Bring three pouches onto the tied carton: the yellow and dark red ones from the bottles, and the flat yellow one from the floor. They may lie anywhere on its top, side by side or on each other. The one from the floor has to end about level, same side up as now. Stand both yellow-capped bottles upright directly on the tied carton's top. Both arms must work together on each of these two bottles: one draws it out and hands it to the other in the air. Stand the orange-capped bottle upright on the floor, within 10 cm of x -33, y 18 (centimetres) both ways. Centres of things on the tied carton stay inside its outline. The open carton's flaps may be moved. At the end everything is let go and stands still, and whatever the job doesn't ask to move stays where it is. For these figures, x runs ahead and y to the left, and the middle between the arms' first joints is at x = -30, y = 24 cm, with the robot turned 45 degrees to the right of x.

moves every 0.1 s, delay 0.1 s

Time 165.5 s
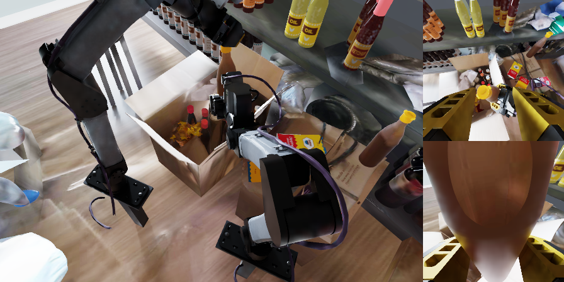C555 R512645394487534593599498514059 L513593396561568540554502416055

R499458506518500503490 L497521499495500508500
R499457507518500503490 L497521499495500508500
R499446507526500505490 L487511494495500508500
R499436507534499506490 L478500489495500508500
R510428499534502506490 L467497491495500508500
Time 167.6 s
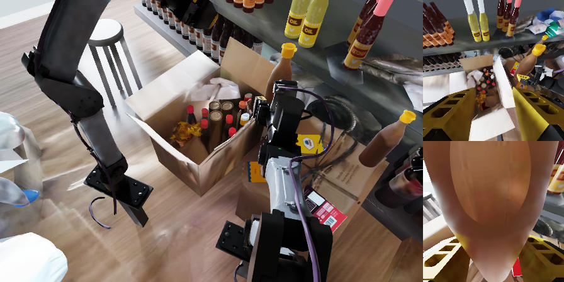C555 R547635380511522597599504488059 L499582397563565542553503415055

R525460485518503493490 L493528499491499510500
R525461484518502492490 L494528499491499510500
R530463482518502491490 L493528500491499510500
R525461485518502489490 L494528500491499510500
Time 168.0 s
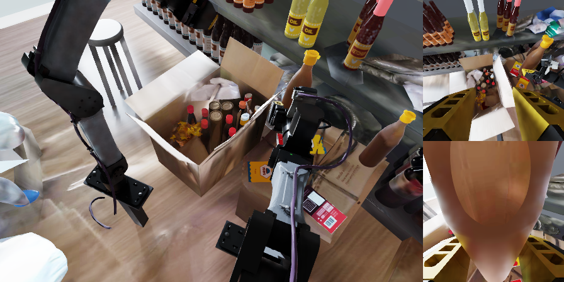C555 R558637375519523596598507479059 L499582397563565542552503415055

R523462486518501488490 L494528500491499510500
R523462487518499487490 L493528500491499510500
R530465486518500486490 L493528500491499510500
R525463490517500484490 L493528500491499510500
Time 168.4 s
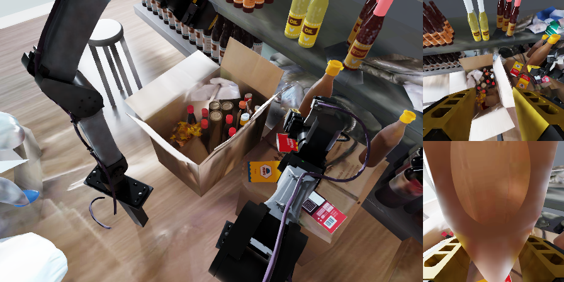C555 R569639369525524594595511472059 L499582397563565542552503415055

R523466492516498483490 L494528500491499510500
R524468492515497482490 L493528500491499510500
R530470489515498481490 L494526499491499509500
R524469491514499481490 L495525499491499509500
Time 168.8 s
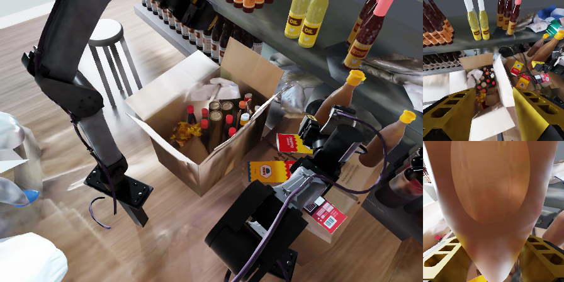C555 R580642365529523593594514468059 L498583397563566541553503415055

R522469492513497480490 L495525499491499509500
R524469492513496479490 L495524499492499509500
R531473489512497479490 L496523499492499508500
R526470491511498478490 L496523500492499508500
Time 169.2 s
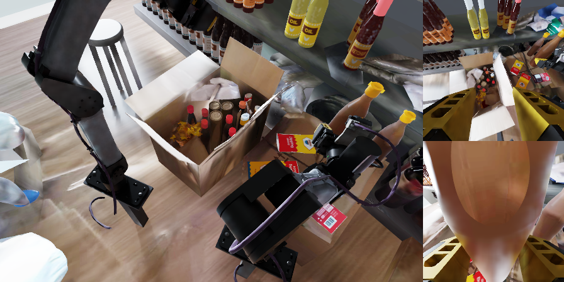C555 R589646360532523592592517464059 L498583397562567541553503415055

R524468494511497476490 L496523500492499508500
R525467495510496475490 L496523500492499508500
R532472492509497475490 L496523500492499508500
R528468494509498475490 L496523500492499508500
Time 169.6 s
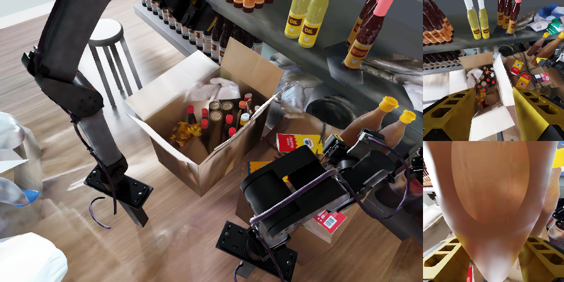C555 R598653355534523591590519462059 L498583397562567541553503415055

R524471497508497474490 L497522500493499507500
R519474499507495474490 L499519500494499506500
R518480499506495475490 L500514500495500505500
R518481498505496476490 L501508501497500503500
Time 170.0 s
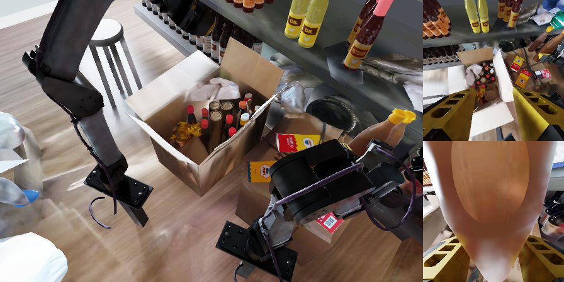C555 R605659352536524590589520459059 L497587396559571538553502415055

R514473501506496475490 L501506501498500502500
R511470503506495475490 L501503501
R509468504506495474490
R508471503505495476490
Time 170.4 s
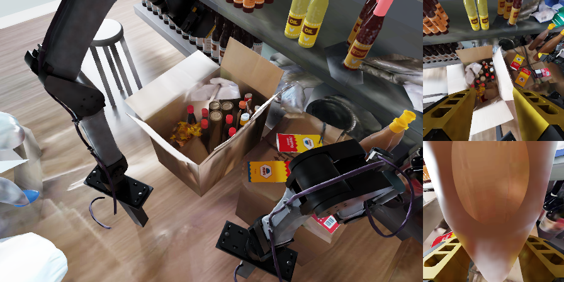C555 R608665351536524590589519459059 L497588396558573537553502415055

R507472503505495477490 L500502500
R506472503505495478490 L500502500
R506472503505496478490
R506473503505496478490
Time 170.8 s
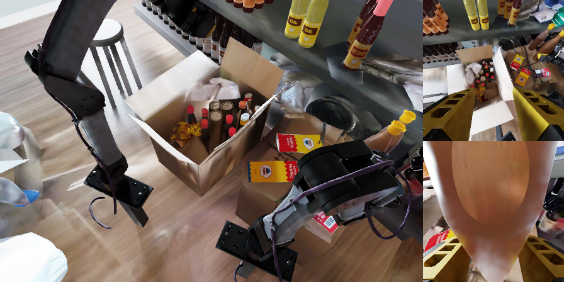C555 R608668350536525590590518459059 L497588396558573537553502415055

R507473503505496478490
R506472503505496479490
R505469503505496479490
R505466503505496479490
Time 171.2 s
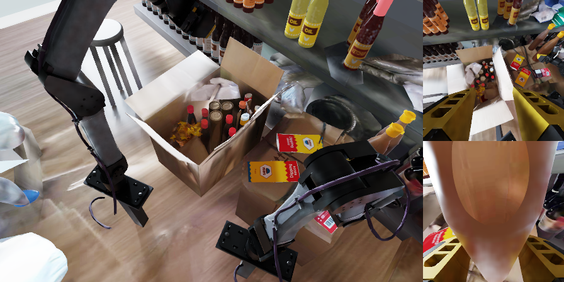C555 R609670350536525590590517459059 L497588396558573537553502415055

R505466503505496479490
R504466503505496479490
R504466504505496479490
R504466504505496480490
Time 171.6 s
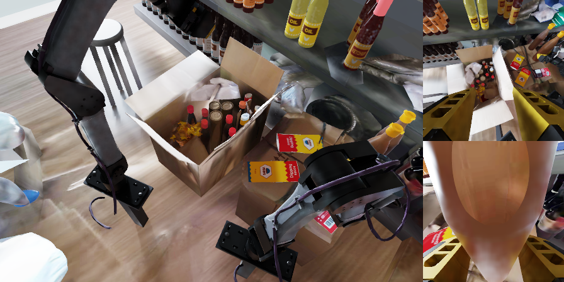C555 R609670350536525590590516459059 L497589396557573537553502415055

R504466504505496480490
R504466504505496480490
R505476504505495477490
R505486505505494474490
R505492505505494473490
R505491504505495473490
R505487504505496474490 L505509507500500500489
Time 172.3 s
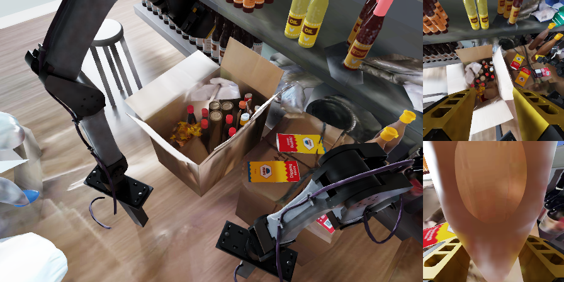C555 R609674351534522591592512462059 L497589396557573537553502415055

R505493502503498479490 L510518514500500500489
R505497501502500484490 L515524521501500500494
R505501500500501489490 L519518525504501496500
R506506500499502492490 L522513527506502494500
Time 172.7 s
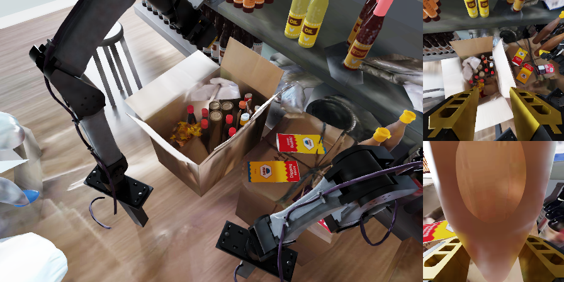C555 R609675352532514594594504467059 L498598399552579533554500416045

R506505499498502494490 L518503521507502493500
R506510499497503496490 L519503521507502493500
R506514498497504498490 L522509524507502494500
R505519498496504500490 L524518528506502495500
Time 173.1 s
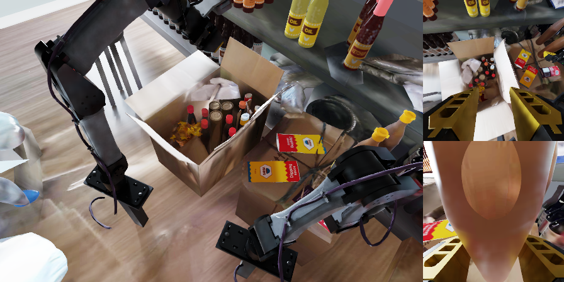C555 R609675352530512594595503469059 L503607405553578533553499415045

R505518497496504500490 L520512524505501495500
R506518496495505501490 L521513525505501495500
R506518496495506501490 L522513526505502495500
R505518496495506501490 L525519529505502496500
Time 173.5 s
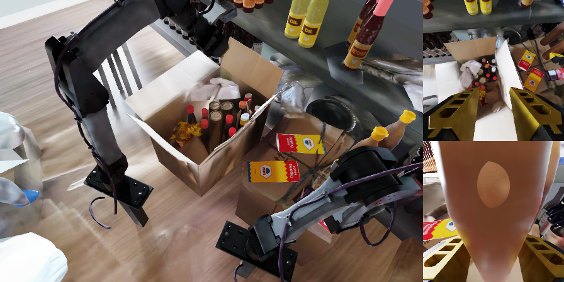C555 R609675352529511595596502471059 L507615411554578533553499415045

R505518496495506501490 L521515524505502496500
R506518495495506501535 L521517524505502497500
R505518496495506501535 L521517525505502496500
R505517496495506501529 L523521529505501496500
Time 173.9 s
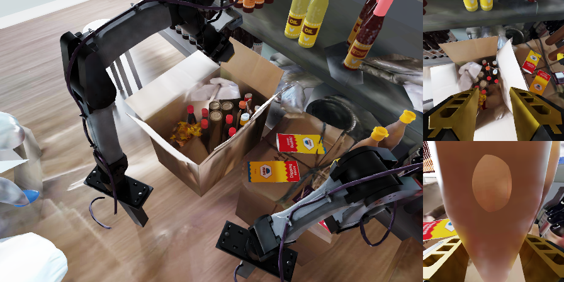C555 R610676352530512595595501470077 L512623418554578532552500414045

R500512496496504501500 L519518523504501496500
R499510496497503501500 L518520522504501497500
R498510497497503501500 L519519521505502496500
R497509497497502500500 L521525524505502496500
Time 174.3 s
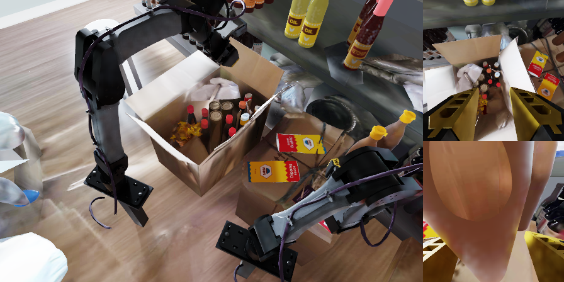C555 R611678352532513594595502468092 L516632424554578532552500414045

R497509497497502500500 L517521520504501497500
R495504491497502501500 L516523519504501497500
R492500486496503501500 L515524518504501496500
R490494480496503501500 L516530519505501496500
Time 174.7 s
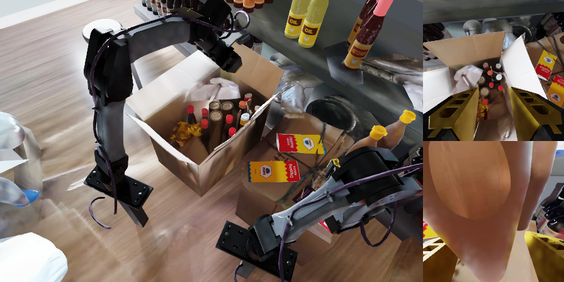C555 R611678352532514594594502467092 L520642428554578532551499414045

R489492482496502499500 L513524516504501496500
R487488482497501499500 L512526513504501497500
R483489481497500500500 L511525512505501496500
R481488477496500501500 L512532512505501496500
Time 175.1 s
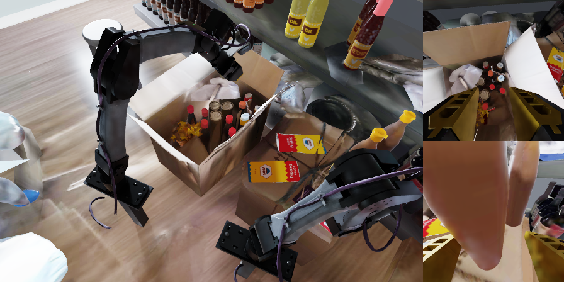C555 R611675347535516592593502464092 L521653431554578531551499414045

R483490482497500500500 L510526511504501496500
R482491485496499501500 L509527510504501496500
R480492485496499503500 L509526509505501496500
R478488482495500503500 L509532508506501496500
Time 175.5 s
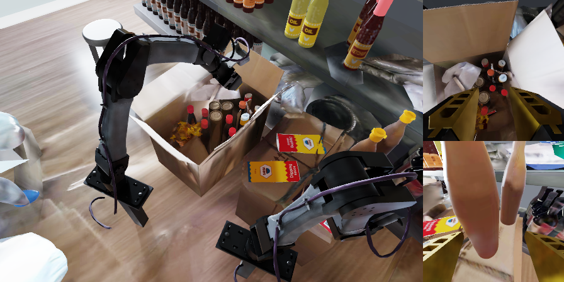C555 R610669341537518591592501462092 L522665431554578531551499414045

R480492486496500502500 L508526507505501496500
R479491489494500505500 L510527508505501496500
R479489489492501508500 L512526510505501496500
R480479487491503508500 L514532510505501496500
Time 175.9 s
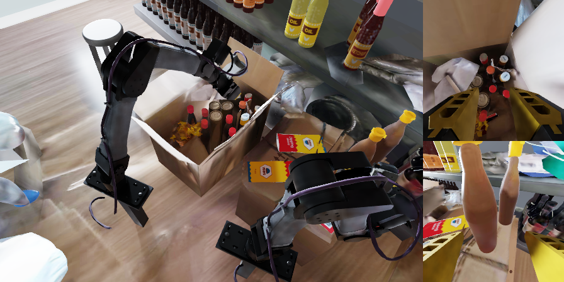C555 R608662338539521590592500460092 L522676432554578531551499414045

R487483489492503505500 L511527507504501497500
R490487489491505507500 L512527507504501497500
R490494489491506509500 L515523509505501496500
R491489488490506508500 L517523510505501496500
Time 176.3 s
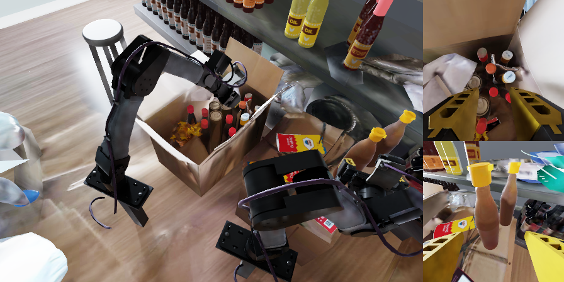C555 R605652335540526588591501458092 L523687433554578531551499414045

R492486489491506505500 L516523508504501497500
R493492490492505504500 L514515507504501497500
R492499491493504504500 L515507508505501496500
R493501493494503504500 L515502509505501496500
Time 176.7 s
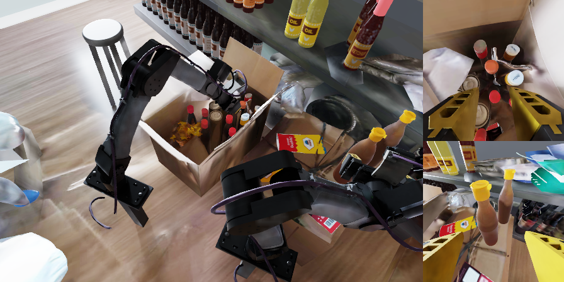C555 R604645334542533584589502455092 L524697434554579531551499414045

R495498493495503502500 L515502509505501496500
R496495494495503500500 L515502508505501496500
R496494494495502498500 L516500509505501496500
R497494495496502498500 L517498509505501496500
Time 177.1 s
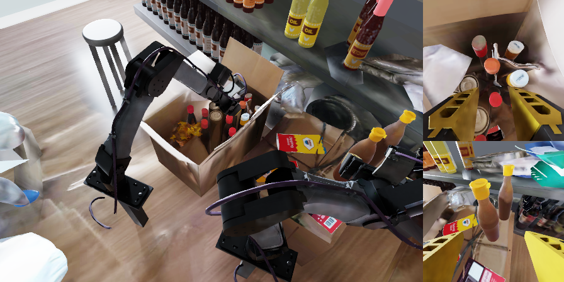C555 R603645333542538582588505452092 L524701434554578531551499414045

R497494495496502498500 L517497509505501496500
R497495495496501498500 L516496508505501496500
R497496496497501497500 L515494507505501496500
R497498496497501497500 L514493506504501497500
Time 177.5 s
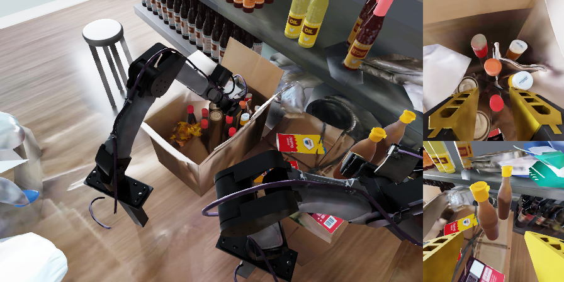C555 R603643332543540581587505451092 L525703435554578531551499414045

R497499496497501496500 L514491506504501497500
R497499497497501496500 L514491505504501497500
R497499497498500496500 L513493504504501497500
R497499497498500496500 L512494504504501497500
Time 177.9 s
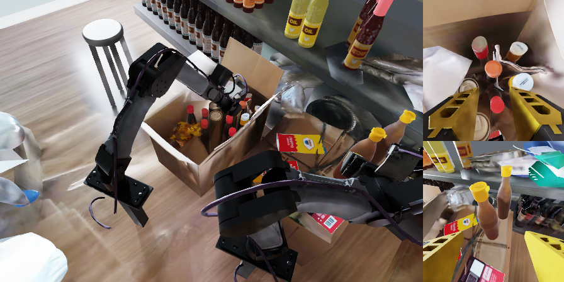C555 R603643332543540581587505451092 L526702436555577532551499414045

R497500497498500496500 L512494504504501497500
R497499497498500496500 L512494504504501497500
R497499497498500496500 L512494503503501498500
R497500498498500497500 L512494503503501498500
R497499498498500497500 L510495503503500498500
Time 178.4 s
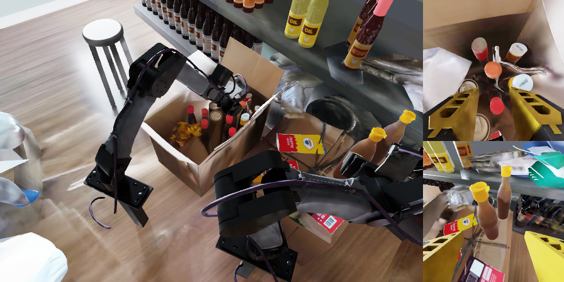C555 R603643332543540581587505451092 L526702436555577532551500414045

R497499497498500496500 L508495503503500498500
R497499497498500496500 L508496504503500498500
R497499498498500496500 L507496503502500498500
R497499498498500496500 L507496503
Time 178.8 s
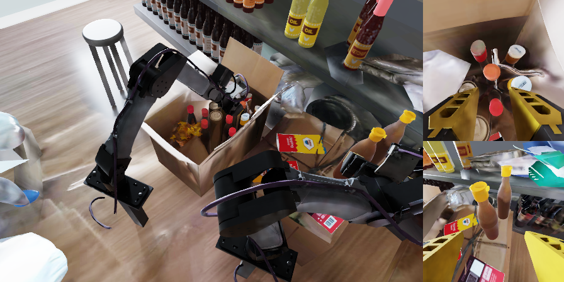C555 R603643332543540581587505451092 L527702436556576533550500414045

R497499497498500496500 L507496503
R497499497498500496500 L507496503
R497499497498500496500 L507496503
R497499498498500496500 L507496503
R497499498498500496500 L506497503
R498500498498500497500 L505497502
R498502498 L503498502
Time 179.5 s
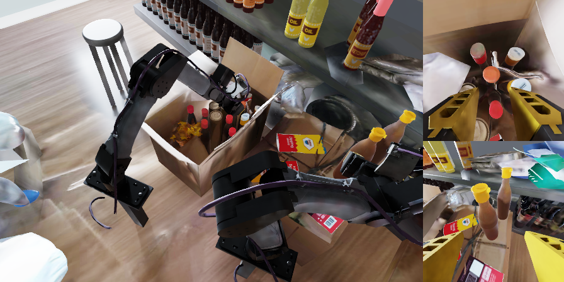C555 R603642332544540581587504451092 L528701436556576533550500413045

R498502498 L501499501
R498502498 L501498501
R498502498 L501499501
R498502498 L504502504
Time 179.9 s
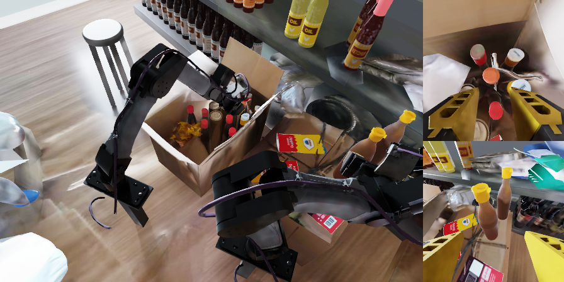C555 R603642332544540581587503451092 L529701437557575533550500413045

R498502498 L507505508
R498503498 L510508509
R499504499 L510511508
R499505499 L510512506
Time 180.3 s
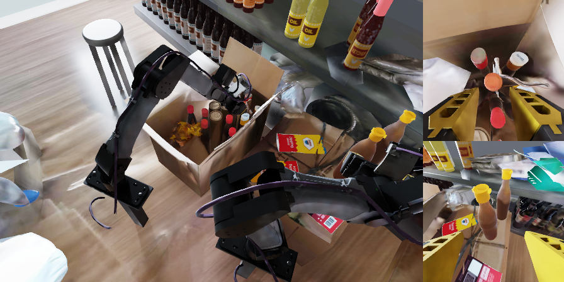C555 R603641331545540580587501451092 L531703439557575534550501413045

R499505499 L510513506
R499505499 L509513505
R499505499 L508513505
R499504499 L503513502
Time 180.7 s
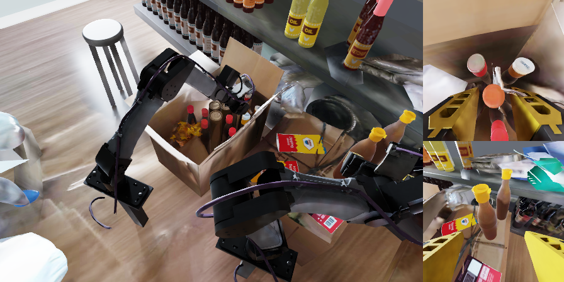C555 R603641331545540580587500451092 L535705442559573534549501413045

R498505499 L498513499498498503500
R498505500 L495513496498498504460
R498504500 L494513495498499504460
R498504500 L494512496498499504472
